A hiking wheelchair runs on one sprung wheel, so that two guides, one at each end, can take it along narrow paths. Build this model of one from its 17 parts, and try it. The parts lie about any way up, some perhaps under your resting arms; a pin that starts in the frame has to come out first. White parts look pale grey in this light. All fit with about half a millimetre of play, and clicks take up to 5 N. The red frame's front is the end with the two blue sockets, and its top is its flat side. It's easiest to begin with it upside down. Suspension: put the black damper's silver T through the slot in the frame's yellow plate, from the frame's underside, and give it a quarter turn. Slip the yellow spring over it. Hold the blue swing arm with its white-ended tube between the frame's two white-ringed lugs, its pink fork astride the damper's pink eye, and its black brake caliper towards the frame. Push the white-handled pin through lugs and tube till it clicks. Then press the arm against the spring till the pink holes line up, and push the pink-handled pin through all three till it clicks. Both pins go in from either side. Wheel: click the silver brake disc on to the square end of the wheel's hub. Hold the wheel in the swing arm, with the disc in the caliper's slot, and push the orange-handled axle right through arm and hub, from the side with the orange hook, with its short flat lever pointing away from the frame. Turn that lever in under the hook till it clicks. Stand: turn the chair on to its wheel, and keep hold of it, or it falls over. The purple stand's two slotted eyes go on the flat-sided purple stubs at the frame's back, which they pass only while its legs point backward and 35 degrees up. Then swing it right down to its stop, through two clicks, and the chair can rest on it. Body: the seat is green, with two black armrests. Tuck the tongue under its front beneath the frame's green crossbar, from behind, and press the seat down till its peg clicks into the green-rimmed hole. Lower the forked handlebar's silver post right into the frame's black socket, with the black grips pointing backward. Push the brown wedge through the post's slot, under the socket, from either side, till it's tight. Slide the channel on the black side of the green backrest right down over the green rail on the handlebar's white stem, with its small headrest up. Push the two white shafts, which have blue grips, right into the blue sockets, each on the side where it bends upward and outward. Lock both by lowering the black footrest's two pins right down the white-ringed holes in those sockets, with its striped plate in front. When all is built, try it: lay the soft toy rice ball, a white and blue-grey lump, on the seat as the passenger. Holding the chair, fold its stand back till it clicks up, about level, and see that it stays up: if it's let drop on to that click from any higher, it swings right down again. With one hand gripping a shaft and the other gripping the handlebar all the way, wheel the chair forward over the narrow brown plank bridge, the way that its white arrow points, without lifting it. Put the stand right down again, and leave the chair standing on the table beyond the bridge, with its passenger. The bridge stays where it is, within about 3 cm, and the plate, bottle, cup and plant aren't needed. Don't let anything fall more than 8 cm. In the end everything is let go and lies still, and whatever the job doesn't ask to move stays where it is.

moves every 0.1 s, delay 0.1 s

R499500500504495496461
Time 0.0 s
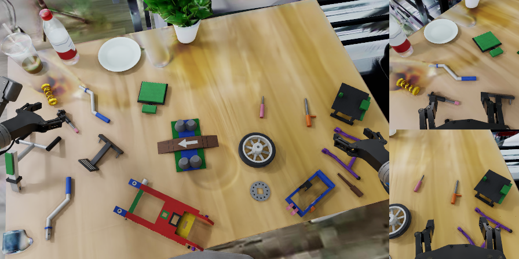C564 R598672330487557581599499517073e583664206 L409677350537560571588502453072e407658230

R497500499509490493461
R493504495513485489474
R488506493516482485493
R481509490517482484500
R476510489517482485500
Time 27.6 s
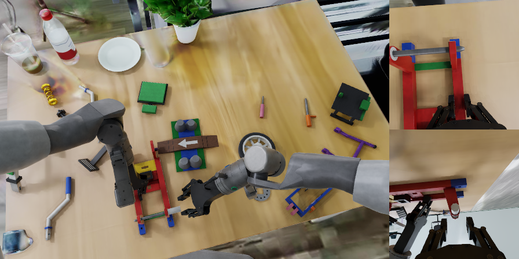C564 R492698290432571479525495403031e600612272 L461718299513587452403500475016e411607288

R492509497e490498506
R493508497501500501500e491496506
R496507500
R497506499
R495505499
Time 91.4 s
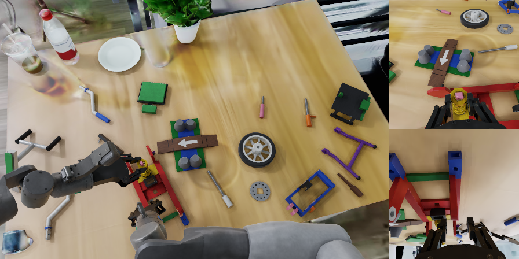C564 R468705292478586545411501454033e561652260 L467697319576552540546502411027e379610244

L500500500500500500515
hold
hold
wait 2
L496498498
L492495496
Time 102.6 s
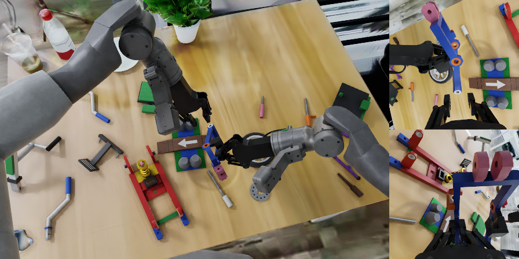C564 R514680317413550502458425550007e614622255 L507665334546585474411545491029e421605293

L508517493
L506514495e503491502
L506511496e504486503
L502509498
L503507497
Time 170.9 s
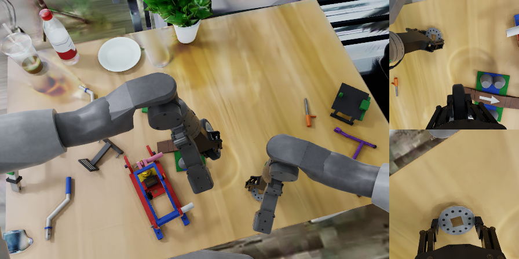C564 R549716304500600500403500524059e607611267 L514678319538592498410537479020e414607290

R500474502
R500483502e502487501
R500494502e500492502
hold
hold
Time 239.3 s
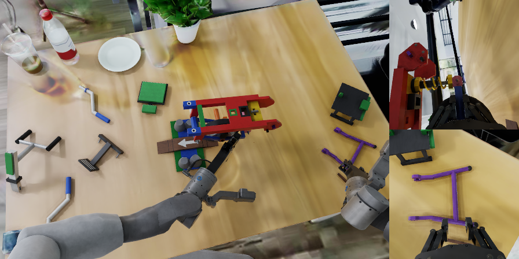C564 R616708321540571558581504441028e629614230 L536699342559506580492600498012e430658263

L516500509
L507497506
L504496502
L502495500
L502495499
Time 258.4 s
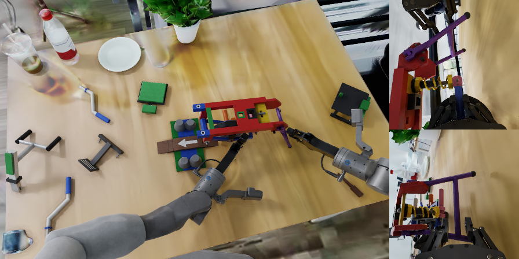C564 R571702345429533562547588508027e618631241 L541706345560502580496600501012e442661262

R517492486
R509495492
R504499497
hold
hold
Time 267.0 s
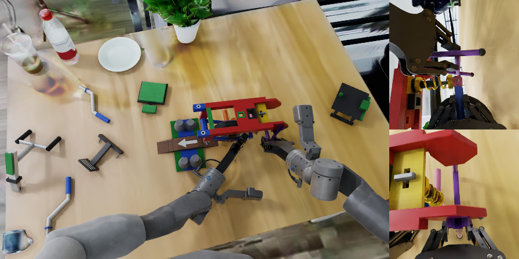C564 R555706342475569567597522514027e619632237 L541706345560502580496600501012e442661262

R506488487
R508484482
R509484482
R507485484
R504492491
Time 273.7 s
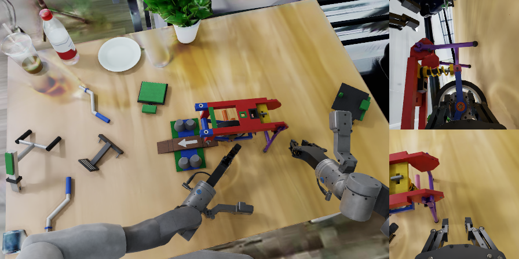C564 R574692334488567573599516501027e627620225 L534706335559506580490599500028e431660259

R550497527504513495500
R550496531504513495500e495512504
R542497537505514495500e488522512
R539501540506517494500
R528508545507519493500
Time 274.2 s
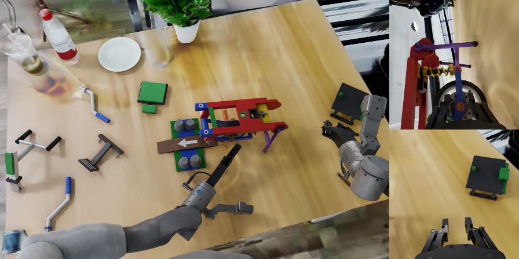C564 R600691348514561578597506477027e624625228 L534706335559506580490599500028e431660259

R523511549507521492500
R515517543505516495500
R513519536504511497500
R512516526502506498500
R506512519
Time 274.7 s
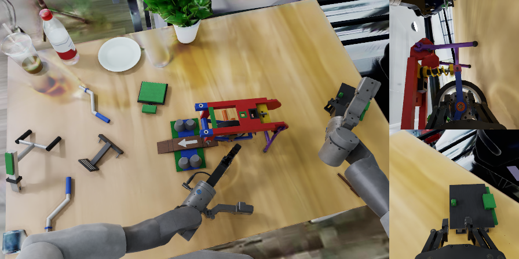C564 R612697368542550575587500451027e610638245 L534706335559506580490599500028e431660259

R505505510
R501501503
R498500501
R498500501
R498501501
R498500501
R498500501
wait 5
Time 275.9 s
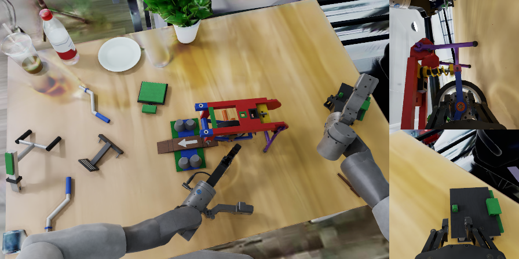C564 R614699372543550575587500450027e606639249 L534706335559506580490599500028e431660259

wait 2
R505506509
R509512518
R512513520
R512513521
R509508514
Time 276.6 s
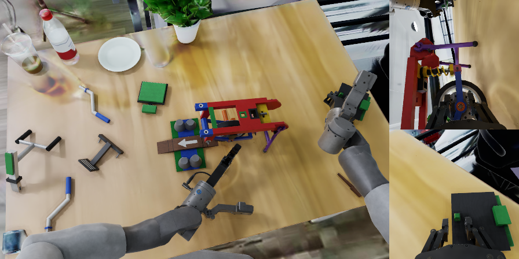C564 R617704379542550575587500451027e601640254 L534706335559506580490599500028e431660259

R505503506
R503501502500500500473
R501500501500500500473
R500500500500500500485
R500500500500500500491
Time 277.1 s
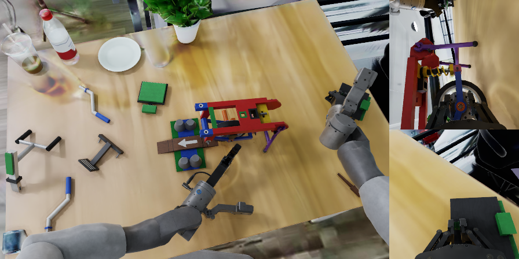C564 R619706381543550575587500450010e598640258 L534706335559506580490599500028e431660259

R500500500500500500491
R500500500500500500491
R500497500
R500494500
R501485500
R502479500
R502473501
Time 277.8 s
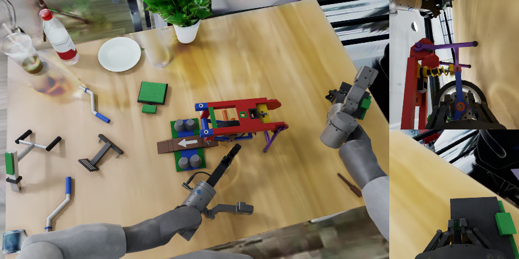C564 R618704381543551575587499451010e599639257 L534706335559506580490599500028e431660259

R501472501
R502482501
R501493501e500502497
R501499499e498504498
R499501499
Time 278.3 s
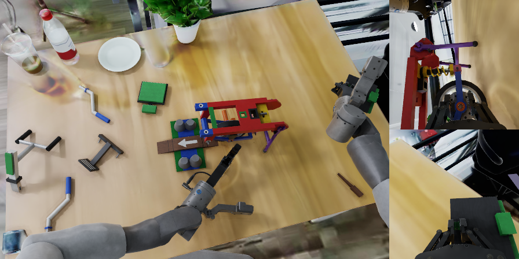C564 R619694381543550575587499451010e603637255 L534706335559506580490599500028e431660259

hold
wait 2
R493492491 L495500493
R486485482 L491499487
R477474474 L484499479
R469467469 L480497474
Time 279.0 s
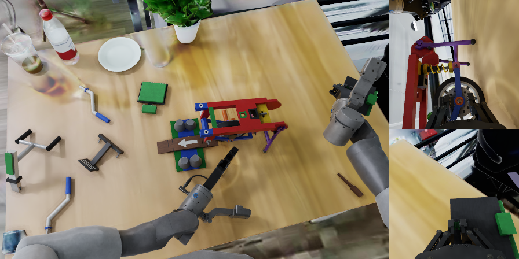C564 R616692378543550575587500450010e606638252 L532706333559506580489599500028e428660258

R461464472498496506491 L476499472
R458465475496493512491 L476498471
R459462479496492515491e512497485 L473498471
R457463480495491517491e508499488 L471497471
R457465480495491518491 L468497471498500500500
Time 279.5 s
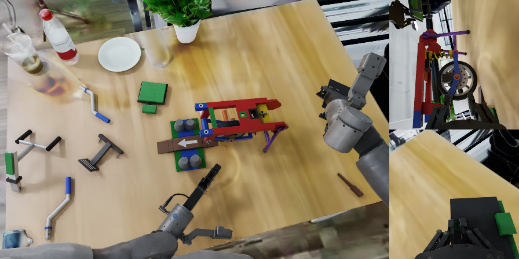C564 R595675364529560574590510457010e613635243 L519705320559506580490599500028e415658251

R457465481496491517491 L466497470496499500500
R455468482496492517491 L467498473488497498500e468481478
R454469482495492518491 L470498475480496497500e468476479
R452470482496492518491 L471494477477495496500
R451472482497493518491 L471493478477495495500
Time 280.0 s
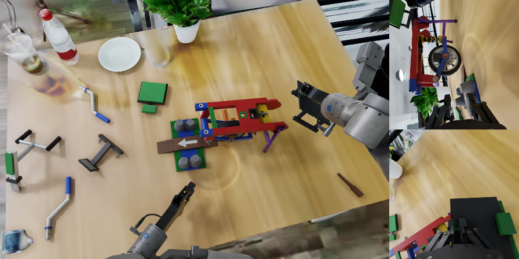C564 R570660354493572569587538469010e615634242 L501705306556520580491598482028e398648242

R449477480496493519491 L472492479477495494500
R449479479496493520491 L471492480477496493500
R449484477496494520491 L469490480477496491500
R448487476496494521491 L466490481477496491500
R447492474496494522491 L464488480476496489500
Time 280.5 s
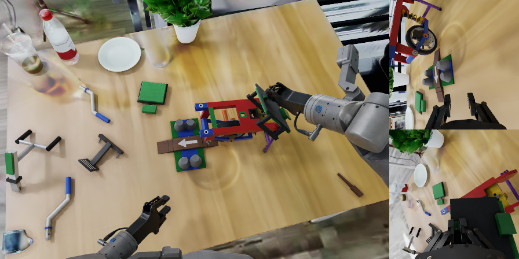C564 R539648343456566561569568477010e612638242 L483702294553551567506577436028e382624237

R448496472497495522491 L462487480475495488500
R448502469496495523491 L460486482476496486500
R449506467496495523491e471538471 L460485484477496484500
R452511465496496524491e465542460 L457485488479496483500
R451513463496497527491 L458484489481495481500
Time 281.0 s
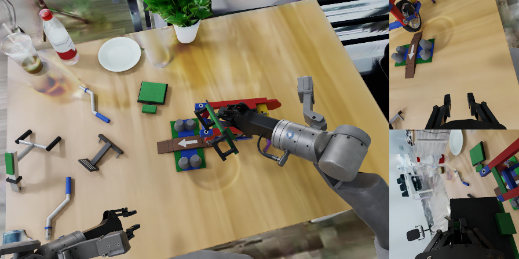C564 R512647330427543553537590479010e602651233 L464696282566562542528533410028e377590235

R456521462497498528491 L459483491483494479500
R457526460497498529491 L461483491485495478500e504487507
R465531464496499524491e469515450 L464482495489494476500e500502509
R471530468497499519491e471510459 L467481497492494474500
R480524476497500510491 L475480501498493473500
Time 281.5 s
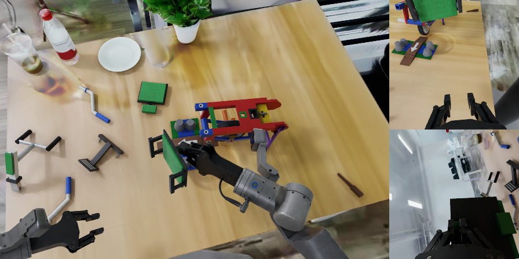C564 R490655313414503551492598481010e587663210 L446683279586539534541489410028e379581235

R487521483497500502491 L480480505502492473500
R494508492 L490481511508492474500
R498504497 L497481516514491476500
L510486525516493479500
L510495515513494491500
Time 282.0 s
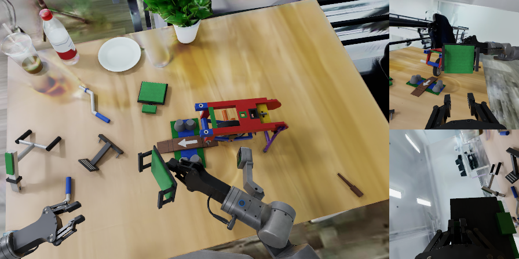C564 R486662308414500551487597479010e583664203 L441672285588491547544477413028e377600234

L511494515517490492500e508552451
L521500525514491494500e513557453
L529505539510491496500e518560462
L527509538504494498500
L528512531
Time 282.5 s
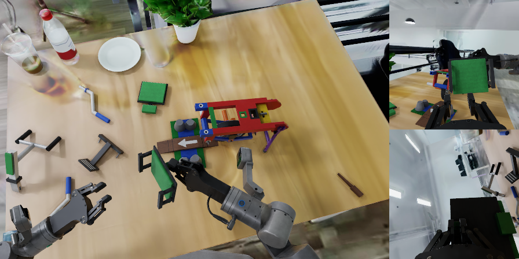C564 R486662308414500551487597479010e583664203 L452673295582473551549486414028e381623222

L522512521
L515509515e517528493
L507505507e512517491
L500500504
hold
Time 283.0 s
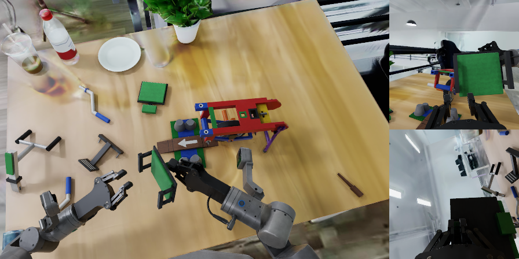C564 R486662308414500551487597479010e583664203 L463678305581471551550487414028e388638220

hold
hold
L507498506
L513495510
L514493509
L512494508
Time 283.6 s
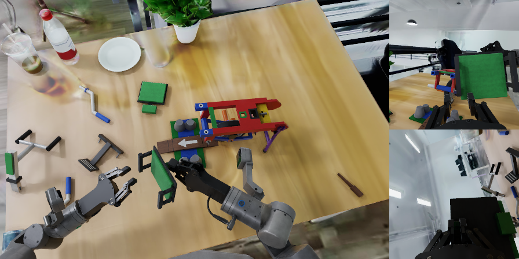C564 R486662308414500551487597479010e583664203 L465677307581472552551487415028e389639220

L510495507e506508496
L508495505e507508495
L506496505
L505497504
L505496504
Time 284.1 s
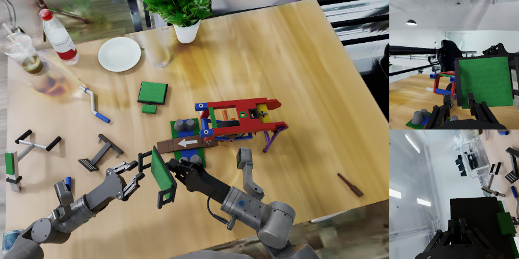C564 R486662308414500551487597479010e583664203 L470675310581472552550487415028e391642220

L505497503
L505497503
L505498502
L503498501500500500471
L502499500500500500471
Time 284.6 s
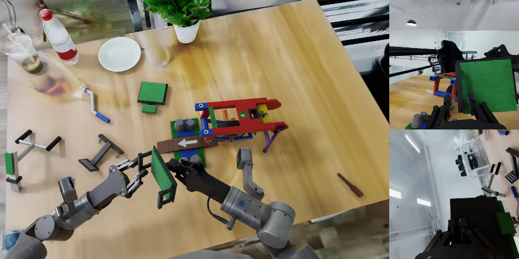C564 R486662308414500551487597479010e583664203 L472674311581472552550487415022e391642220

L501499500501500500484
L500500501500500500492
L500500501500500500492
L500500500500500500492
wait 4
R500499500500500500514
R500499500500500500511
R500500500500500500508
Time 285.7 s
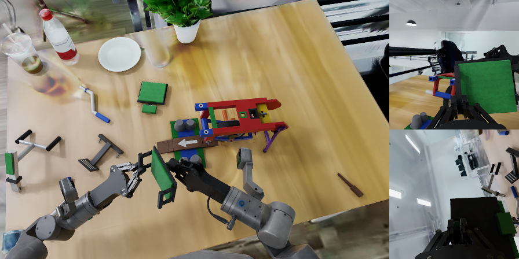C564 R486662308414500551487597479011e583664203 L473674311581472552550487415008e391642220

hold
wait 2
R504500498
R509500495
R517500491
R523500489
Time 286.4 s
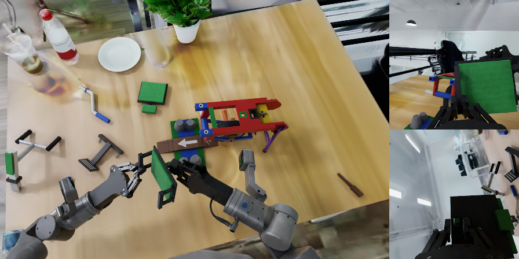C564 R488662306414499551487597478020e585663202 L473674311581472552550487414008e391642220

R523501489
R520501490
R511500494
R504500498
hold
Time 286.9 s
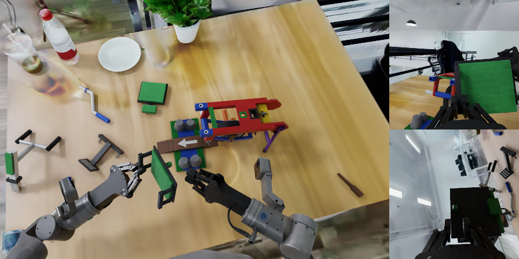C564 R496662301414500551487597478020e591659196 L473674311581472552550487414008e391642221

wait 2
R510499507503503498500 L498489507
R518499514505506496500 L497478514
R529502522506510492500 L501472532500502504492
R537505525507513490500 L506473547498503508492
R542508523506513489500 L514475553497506518492
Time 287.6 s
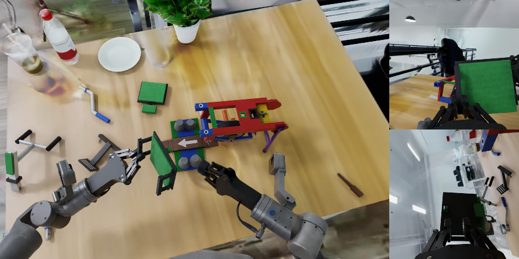C564 R505662308420503560493599487020e593657194 L473667320583476551550487414008e389639226

R543511519504512489500 L522480551495509526492
R544513514503512488500 L530480549495510526492
R544516510502512487500e504491483 L536482546495509525492e516507552
R539516505501510489500e502492483 L544484542495509524492
R536515503500508490500 L548484540495509523492
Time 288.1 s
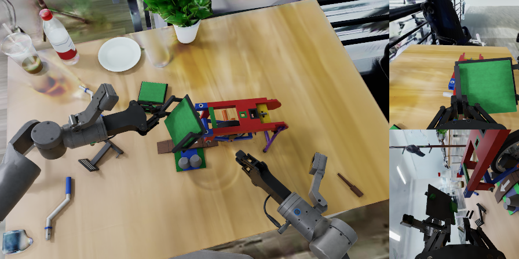C564 R528669315437514576513599492020e596653188 L487663344590524538539497408008e392636249

R526512501500506492500 L552488535495509524492
R519509500500505494500 L554491531495510525492
R509504499500502497500 L553494523493511526492
R503501500 L549497519493510528492
L541502514495508523492
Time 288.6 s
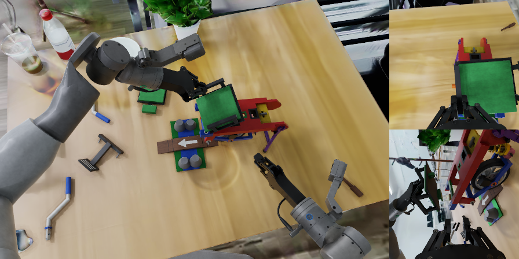C564 R538673315445521581523597491020e598650184 L512663357572567517523500403008e415629282

L535505510496506517492
L518512506498502509492
L508512503
L500510501
L502504499
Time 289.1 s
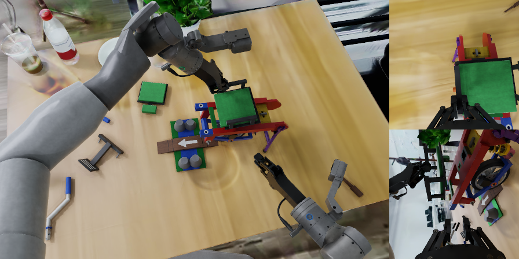C564 R538673315445521581523597491020e598650184 L524667361558581510516501401008e434619295

hold
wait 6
L499507499
L498512499
L498512499
L497509499
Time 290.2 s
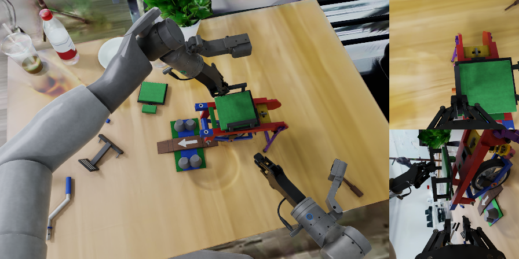C564 R538673315445521581523597491020e598650184 L524670360558581510516501401008e434620294

L496508499
L494505499
L493502499
L493501499
L494501498
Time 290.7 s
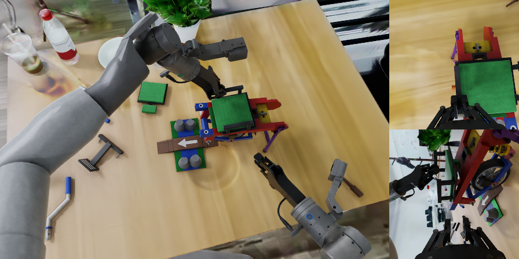C564 R538673315445521581523597491020e598650184 L522672360558581510516501401008e433621293

L494500499
L495500499
L497500499
hold
hold
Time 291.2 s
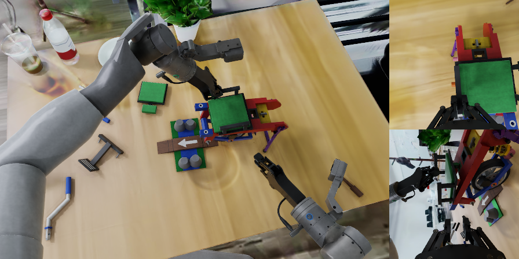C564 R538673315445521581523597491020e598650184 L520672360558581510516501401008e431621293

hold
hold
hold
hold
hold
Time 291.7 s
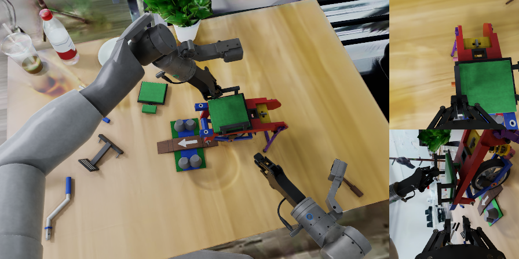C564 R538673315445521581523597491020e598650184 L520673360558581510516501401008e431621293

L500501500500500501492
L500501500500501503492
L501501500499501506492
L503502501499500508492
L503502502499500509492
L503503501499500509492
L503503501499500510492
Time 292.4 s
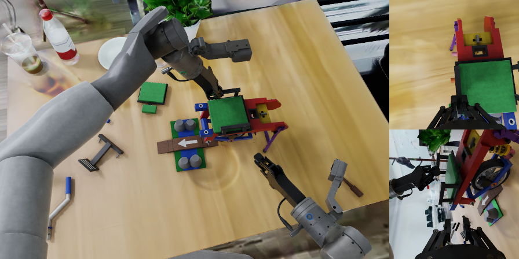C564 R538673315445521581523597491020e598650184 L520673360548587508516500401008e437617295

L503503501498500510492
L502502501499500506492
hold
L498502500
L498502500
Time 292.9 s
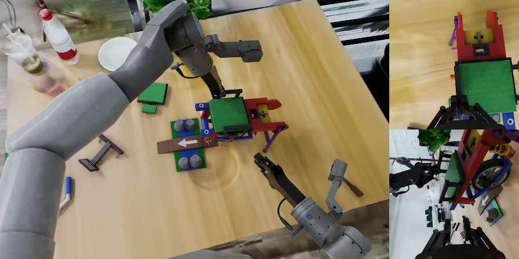C564 R538673315445521581523597491020e598650184 L522674360539592507516500401008e443613297

L499502501
L499502501
L499502500
L499502500
L499502501e499495501
L499502501e499495501
L498502501
L498502500
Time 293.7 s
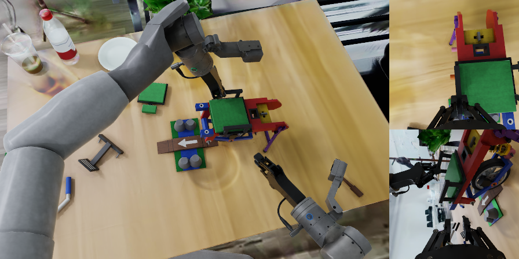C564 R538673315445521581523597491020e598650184 L522674360539592507516500401008e443612298

L498502500
L498502500
L499502501
hold
hold
hold
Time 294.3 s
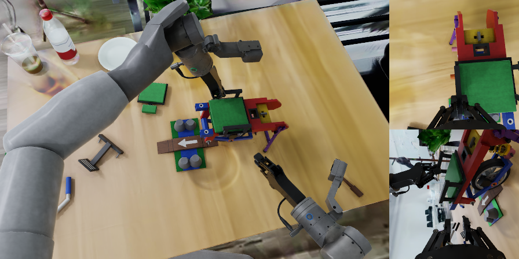C564 R538673315445521581523597491020e598650184 L521674360539592507516501401008e443612298

hold
hold
L499501500500500500518
L499501500500500500518
L500500500500500500514
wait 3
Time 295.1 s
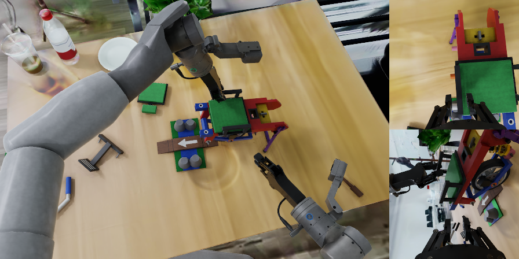C564 R538673315445521581523597491020e598650184 L521675360539592507516500401025e443612298

hold
L498494500
L496490499
L493482499
L491476499
L491475499
L491477499e489480500
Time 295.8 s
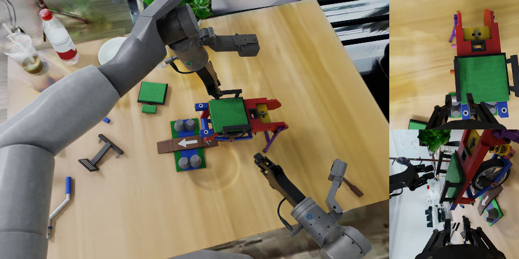C564 R538673315445521581523597491020e598650184 L519669359539592507516500401025e440609298

L495487499e493485500
L496495503
hold
hold
hold
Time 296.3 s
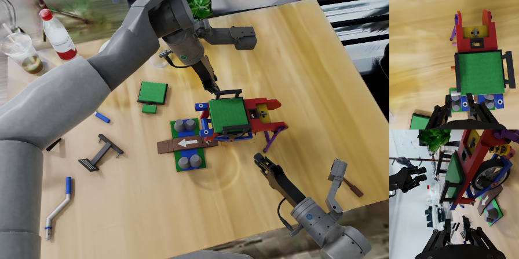C564 R538673315445521581523597491020e598650184 L516663359539592507516501401025e436604298

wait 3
L491493498500500500512
L480487497500500500512
L460489497500500500508
L447494495
L441499493500498501500e453491481
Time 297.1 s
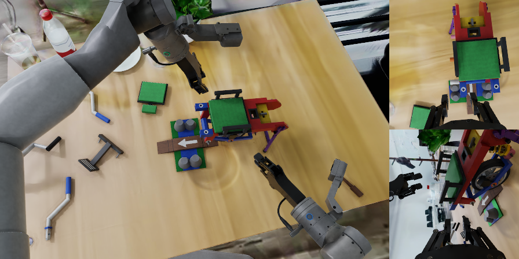C564 R538673315445521581523597491020e598650184 L505659358539592506515500401037e428602295

L443501491e455491479
L442504490500494501500
L443505489499489501500
L444507487499488501500
L445507486499488501500
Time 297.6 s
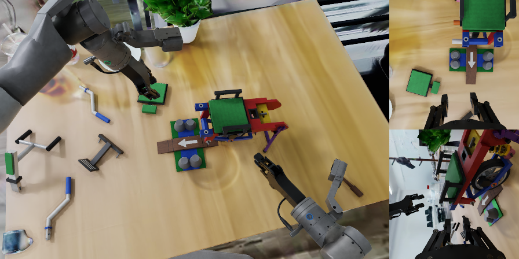C564 R538673315445521581523597491020e598650184 L476660354537592510526500403037e406600284

L444509485498488502500e468498468
L445509484498489501500e471497467
L444509483499489502500
L445510483499488502500
L447513481498488501500
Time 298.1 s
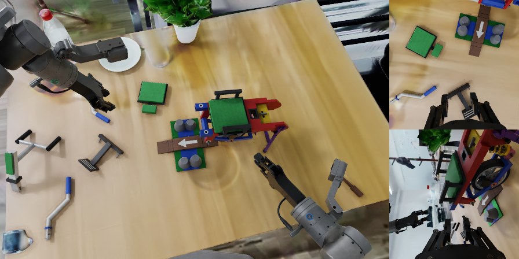C564 R538673315445521581523597491020e598650184 L447664348532594515545499411037e390600269

L446513480499488501500
L446513479499488501500
L448513478498488501500
L448514477498487502500
L449516476498487502500
